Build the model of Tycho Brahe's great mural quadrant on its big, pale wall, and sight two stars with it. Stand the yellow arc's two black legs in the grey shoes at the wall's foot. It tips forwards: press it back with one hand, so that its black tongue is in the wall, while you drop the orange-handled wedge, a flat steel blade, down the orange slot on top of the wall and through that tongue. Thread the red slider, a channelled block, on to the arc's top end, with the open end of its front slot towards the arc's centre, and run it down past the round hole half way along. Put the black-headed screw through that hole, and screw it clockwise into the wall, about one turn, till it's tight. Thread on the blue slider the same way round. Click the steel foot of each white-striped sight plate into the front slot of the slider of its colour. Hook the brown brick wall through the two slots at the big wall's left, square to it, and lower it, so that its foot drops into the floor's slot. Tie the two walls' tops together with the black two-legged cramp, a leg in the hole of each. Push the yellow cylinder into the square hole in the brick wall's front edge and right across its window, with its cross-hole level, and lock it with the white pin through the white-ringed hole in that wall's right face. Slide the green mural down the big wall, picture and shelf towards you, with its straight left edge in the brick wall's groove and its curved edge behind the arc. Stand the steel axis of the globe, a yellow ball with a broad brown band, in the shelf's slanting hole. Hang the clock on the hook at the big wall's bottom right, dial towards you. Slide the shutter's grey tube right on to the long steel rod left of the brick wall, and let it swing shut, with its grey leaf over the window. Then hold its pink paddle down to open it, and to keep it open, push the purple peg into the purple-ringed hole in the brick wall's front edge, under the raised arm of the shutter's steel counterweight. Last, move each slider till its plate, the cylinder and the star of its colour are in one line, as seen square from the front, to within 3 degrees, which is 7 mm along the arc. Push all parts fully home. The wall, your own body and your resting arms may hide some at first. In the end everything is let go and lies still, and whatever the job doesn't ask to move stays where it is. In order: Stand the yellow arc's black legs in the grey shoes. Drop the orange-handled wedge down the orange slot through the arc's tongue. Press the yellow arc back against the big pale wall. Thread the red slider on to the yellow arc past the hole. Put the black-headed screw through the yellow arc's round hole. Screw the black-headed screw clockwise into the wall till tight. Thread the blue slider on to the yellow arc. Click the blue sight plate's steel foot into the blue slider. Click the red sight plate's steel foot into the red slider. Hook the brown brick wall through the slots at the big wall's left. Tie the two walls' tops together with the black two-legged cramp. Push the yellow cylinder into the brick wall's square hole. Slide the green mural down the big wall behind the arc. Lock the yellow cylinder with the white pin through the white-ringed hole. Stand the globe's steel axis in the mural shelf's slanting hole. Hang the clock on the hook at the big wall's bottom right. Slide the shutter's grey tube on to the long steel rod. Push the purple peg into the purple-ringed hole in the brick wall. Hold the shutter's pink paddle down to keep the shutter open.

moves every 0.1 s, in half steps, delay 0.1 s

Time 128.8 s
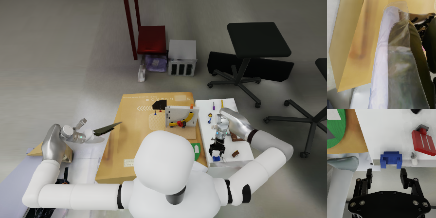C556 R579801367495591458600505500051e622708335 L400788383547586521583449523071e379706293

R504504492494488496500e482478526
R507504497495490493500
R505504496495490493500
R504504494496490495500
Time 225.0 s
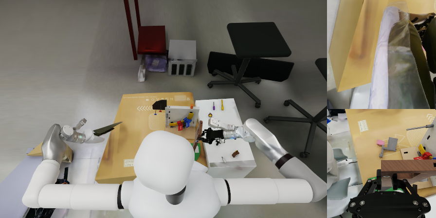C556 R547754375418555517522503597018e637702295 L400788383547586521583449523071e379706293

R497492516502506506490e498534494
R489490517501504508490e498532501
R485488516502502510490e498528505
R482490515503502507490e497522510
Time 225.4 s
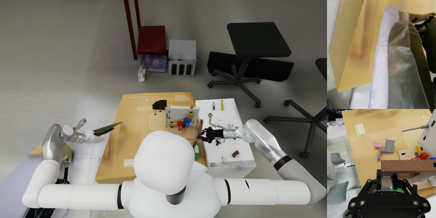C556 R546754378417552519525504597018e636707295 L400788383547586521583449523071e379706293

R478492510503500507490e498522511
R475492507501498508490e496520517
R471492509500496506490e495518521
R469492507502494506490e495516526
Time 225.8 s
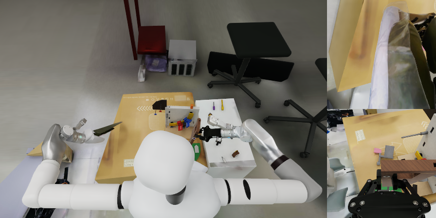C556 R542753379414548519524505597018e636710298 L400788383547586521583449523071e379706293

R466492506502494506490e495514527
R466494506501494504490e494510530
R467494504501492502490e495506532
R467494504502492499490e496502534
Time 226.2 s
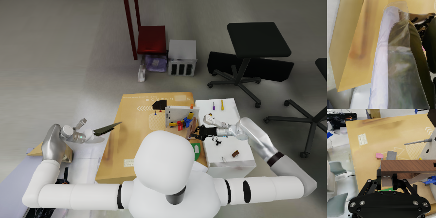C556 R536753380413546515520505598018e635712303 L400788383547586521583449523071e379706293

R469496503502492499490e494498534
R471498502501490497490e493494533
R475498501502490495490e493492533
R477496500502492495490e494488530
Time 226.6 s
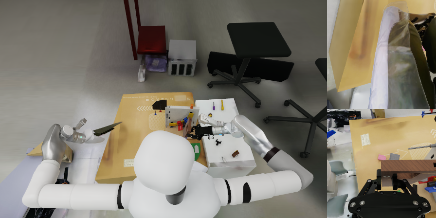C556 R531754380413549510514504599018e634711309 L400788383547586521583449523071e379706293

R481500501502492495490e495484527
R485502501502492495490e495484527
R488502502504494492490e494482524
R491502504504494492490e495482521
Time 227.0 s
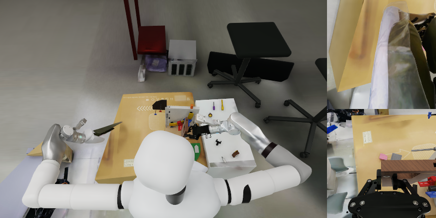C556 R528755380415552507510503599018e633708314 L400788383547586521583449523071e379706293

R494502502504494492490e494482519
R497502503502496493490e496482517
R499502503502496493490e497482514
R500502504502496493490e496484512
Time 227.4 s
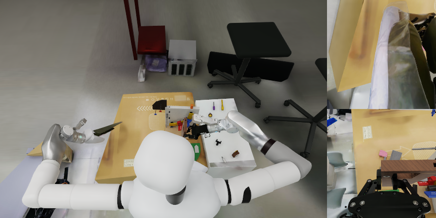C556 R528756381418557505507501600018e632705317 L400788383547586521583449523071e379706293

R500502504502498495490e497486510
R499500503502498495490e498488507
R500500500e498490505
Re500494504
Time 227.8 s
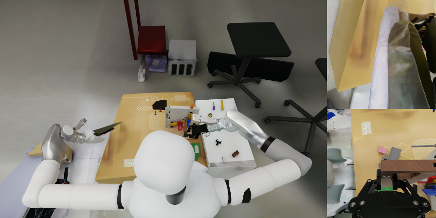C556 R529757381420559505507500600018e632703318 L400788383547586521583449523071e379706293

Re499498503
R498496501
R498496501
R496496500
R496496501
R498496501
R498496501
R498496501
R498496501
R498496501
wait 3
R475512514
R453526528
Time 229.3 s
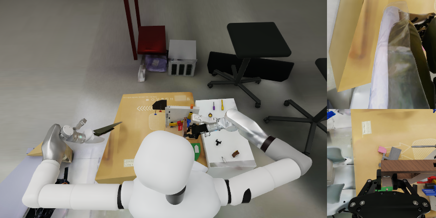C556 R527757383420559506507499600018e630703321 L400788383547586521583449523071e379706293

R444534527
R443536525
R442538528
R446536527
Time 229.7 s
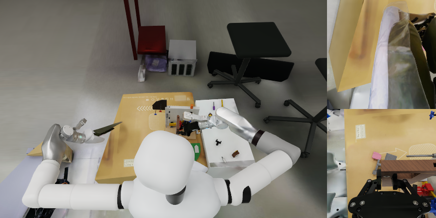C556 R516763390420559506506499600018e625705331 L400788383547586521583449523071e379706293

R468524512
R476522511
R475524520
R473524519
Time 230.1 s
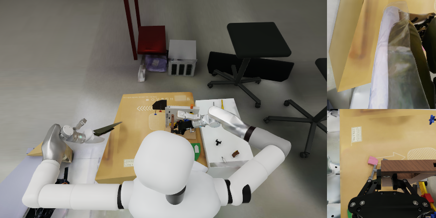C556 R510767394420559505506499600018e620707338 L400788383547586521583449523071e379706293

R478520515
R486516509
R495514508
R500512511
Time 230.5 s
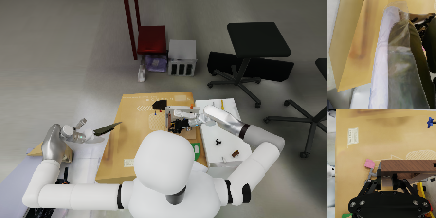C556 R506769397420559505506499600018e616708342 L400788383547586521583449523071e379706293

R502512510
R501512508
R501512508
R501512508
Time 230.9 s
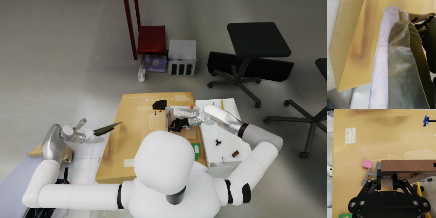C556 R506770399420559505506500600018e615709343 L400788383547586521583449523071e379706293

R501512508
R499508503
R500506500
R501506497
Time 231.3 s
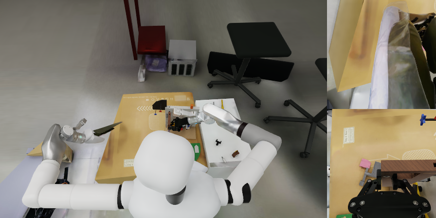C556 R506770400420559505506499600018e614709344 L400788383547586521583449523071e379706293

R501506497
R501506497
R501506497
R501506497
R502504499
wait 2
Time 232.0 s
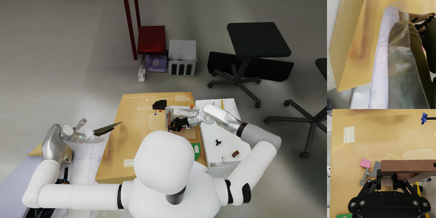C556 R506771400420559505506500600018e614709344 L400788383547586521583449523071e379706293

hold
R501502502
R500502504
R498502505
R498502505
R498502507
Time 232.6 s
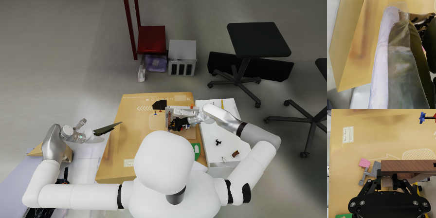C556 R506771401420560505506500600018e614709344 L400788383547586521583449523071e379706293

R498500507
R498500507
R500500506
R501498508
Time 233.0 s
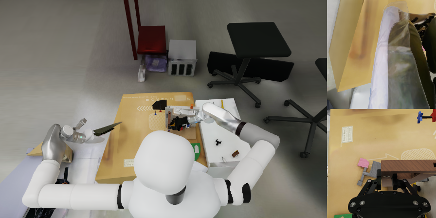C556 R506772403420560505506500600018e613710345 L400788383547586521583449523071e379706293

R499498509
R498498507
R500498504
R501498504
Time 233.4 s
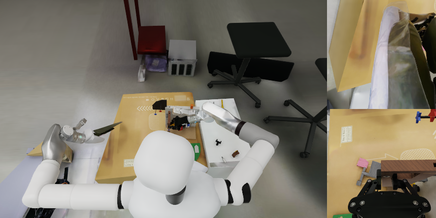C556 R506772403420560504506500600018e612710346 L400788383547586521583449523071e379706293

R501498504
R501498502
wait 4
R500498511
R501498519
R501498519
R502496516
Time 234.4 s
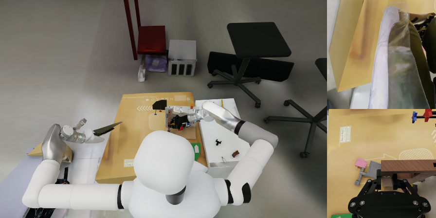C556 R507772406420560505506500600018e611710347 L400788383547586521583449523071e379706293

R501496515
R501496515
R500496513
R500496513
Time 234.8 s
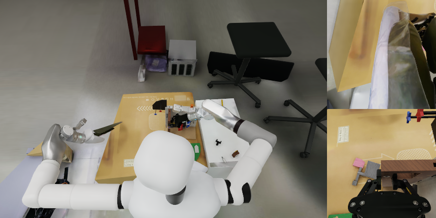C556 R507772408420560504506500600018e610710348 L400788383547586521583449523071e379706293

R501496515
R502496510
R500496506
R499496503
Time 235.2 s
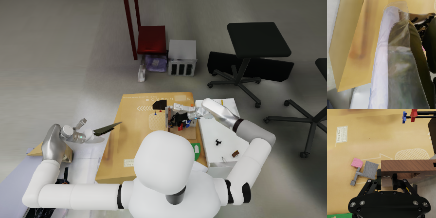C556 R507772409420560504506500600018e609710348 L400788383547586521583449523071e379706293

R501496502
R501496502
R499496503
R499496503
R501496502
R501496502
R499496503
R499496503
R501496502
R501496502
R500498504
R500498504502502499490
R500498504
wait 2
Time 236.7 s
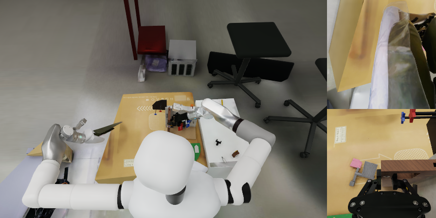C556 R506772410420560505507500600018e609710348 L400788383547586521583449523071e379706293

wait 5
R503502501
R502504499
R500510500
R500514500
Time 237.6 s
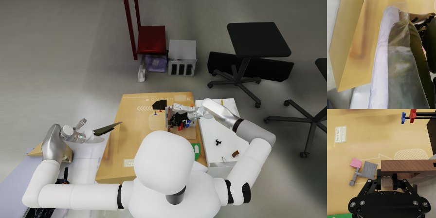C556 R506772409420560505506499600018e609710348 L400788383547586521583449523071e379706293

R500512500
R503516501
R502518499
R503516501
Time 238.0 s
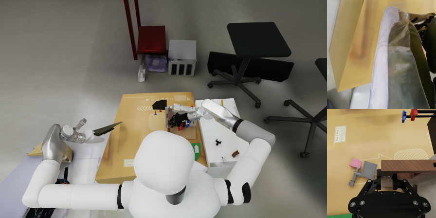C556 R507773409420559506506499600018e609711348 L400788383547586521583449523071e379706293

R501512502
R502512499
R502510499
R502510499
R502510499
R502510499
R502510499
R502508499
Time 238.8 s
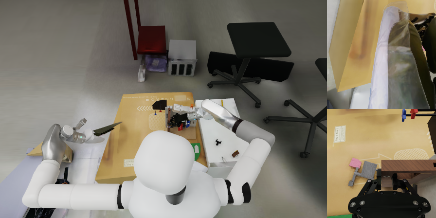C556 R506774410420559506506499600018e609711348 L400788383547586521583449523071e379706293

R502504499
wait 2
R500502500499500498515
R500502500499500498515
R500500500498500501513
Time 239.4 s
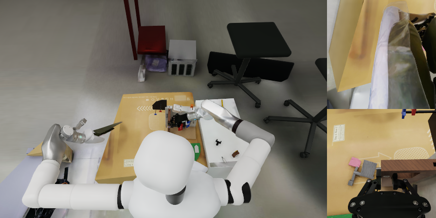C556 R507775410421560506507499600029e609711348 L400788383547586521583449523071e379706293

R496498495
R496498495
R495498493
R495500493
R516482492
R539466490
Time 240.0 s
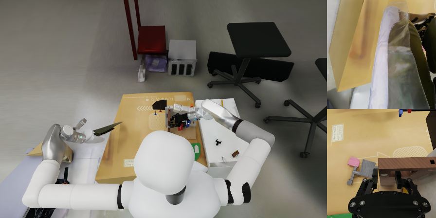C556 R508774410420560506507500600032e610710347 L400788383547586521583449523071e379706293

R558454489
R563452485
R550460486
R534472487
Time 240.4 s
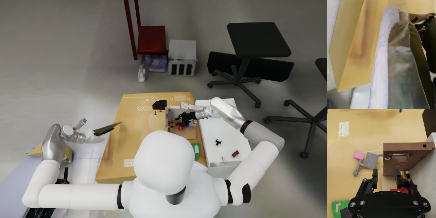C556 R520766408420560506507500600032e616707342 L400788383547586521583449523071e379706293

R522480485
R519482489
R515482490
R510484492
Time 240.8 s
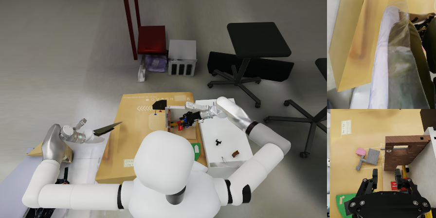C556 R525764406420560506507500600032e620705338 L400788383547586521583449523071e379706293

R508488493
R508488493
R508488493
R506488493
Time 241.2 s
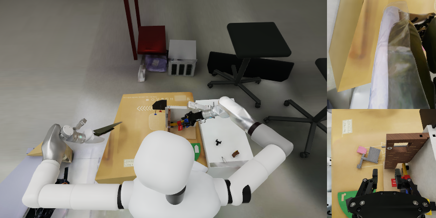C556 R527762405420560506508500600032e621704337 L400788383547586521583449523071e379706293

R504490492
R500492494
R496492495
R496494495
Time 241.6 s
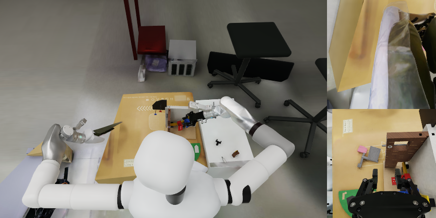C556 R528762405420560506508500600032e622704336 L400788383547586521583449523071e379706293

R496494495
R496494495
R496494495
R496494495
R497496499
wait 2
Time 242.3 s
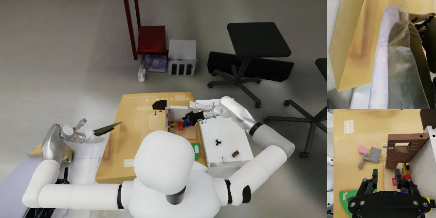C556 R527761404420560506507500600032e622704336 L400788383547586521583449523071e379706293

hold
R501504497502498499500e501500497
R508520488504494492500e503500497
R517540477506490483500e503498497
R528560466507486474500e504496494
R540574459509482467500e504494494
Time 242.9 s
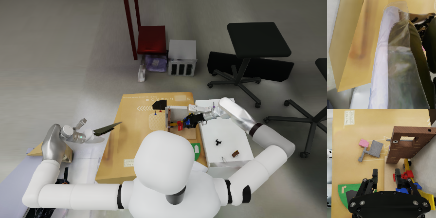C556 R530768401427568504500495600032e622704335 L400788383547586521583449523071e379706293

R553582453511478462500e506494493
R563586451512474457500e505492492
R574586451513470455500e506492493
R583582454517468453500e507492491
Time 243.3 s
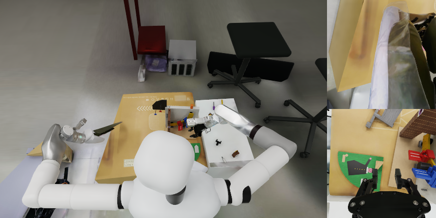C556 R543785392451587500479488597032e623702334 L400788383547586521583449523071e379706293

R590574460517468453500e508492488
R594564465518466451500e507492491
R593552474519464452500e507492491
R587540480520462456500e507492489
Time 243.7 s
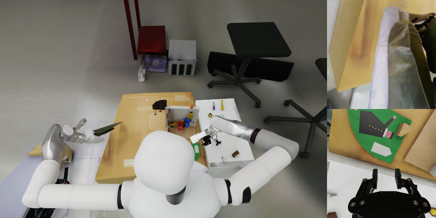C556 R563798386484599505451488586032e625701332 L400788383547586521583449523071e379706293

R581528489521464458500e507492489
R573518494519466461500e507492489
R560508501519468465500e505492492
R548502503519470470500e505494492
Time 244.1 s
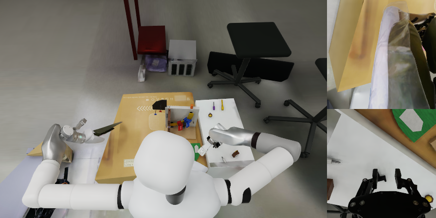C556 R578802386510597520428493569032e626699330 L400788383547586521583449523071e379706293

R538498505516472475500e505494492
R529496504513476478500e505496492
R520494503511480483500e504496492
R511496502508486488500e504496494
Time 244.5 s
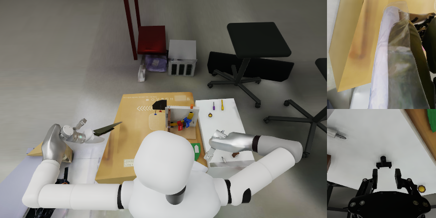C556 R585801388521592534416499554032e627698329 L400788383547586521583449523071e379706293

R508498499504492494500e502498495
R503500497e501498497
R500502496
hold
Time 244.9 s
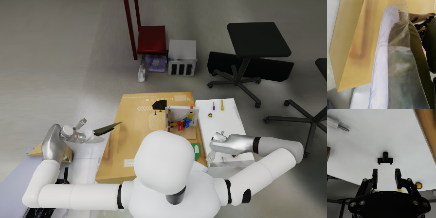C556 R586800389522590537414500552032e627698329 L400788383547586521583449523071e379706293

hold
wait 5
R504518505
R505534509
R507532506
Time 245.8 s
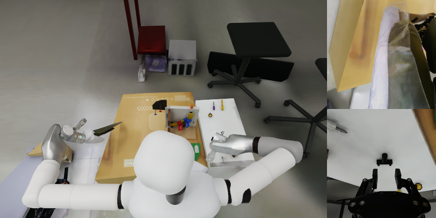C556 R586803389521590537414499552032e626698330 L400788383547586521583449523071e379706293

R506526504
R505524507
R506522504
R503518503
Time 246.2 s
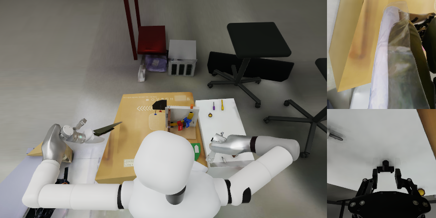C556 R587808391522591537414500552032e625700332 L400788383547586521583449523071e379706293

R503514501
R503512501
R503512503
R503514503
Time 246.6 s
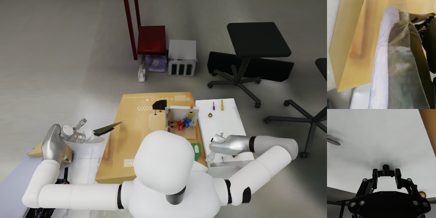C556 R587810391522591537414500552032e624701333 L400788383547586521583449523071e379706293

R503514501
R503510501
R503504501
R500502500499500498468
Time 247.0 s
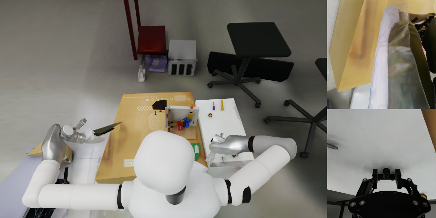C556 R587812391522591536414500552032e624701334 L400788383547586521583449523071e379706293

R500502500499500498468
R500502500500500500480
R501500502500500500490e504506494
R501500502500500500490
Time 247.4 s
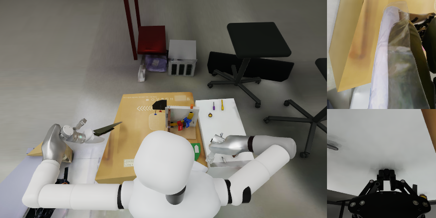C556 R587812391522591536414500551011e623702334 L400788383547586521583449523071e379706293

R503500501500500500490
hold
hold
hold
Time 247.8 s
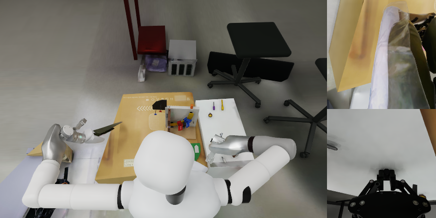C556 R587812391522591536414500551011e624701333 L400788383547586521583449523071e379706293

hold
R503472501
R503442501
R496420512
R496418518
R495410527
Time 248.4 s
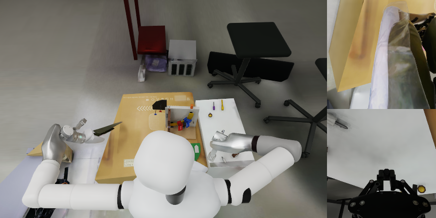C556 R588800392523591535414502551011e626697329 L400788383547586521583449523071e379706293

R496400534
R495396538
R495396538e495442493
R496436525e495456498
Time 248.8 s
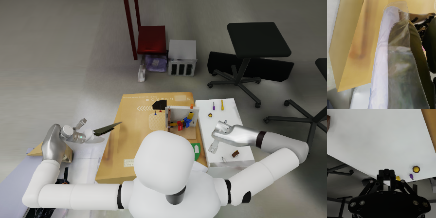C556 R587780397522591535414501552011e627691327 L400788383547586521583449523071e379706293

R499474513
hold
hold
hold
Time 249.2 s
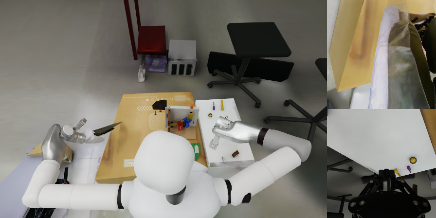C556 R587777399522591536414500551011e626687327 L400788383547586521583449523071e379706293

R498500501499502503490e500500500
R499506496495504504490e499500503
R495512491490510508490e496500508
R487518488486514514490e492500514
R481520488483518517490e491502516
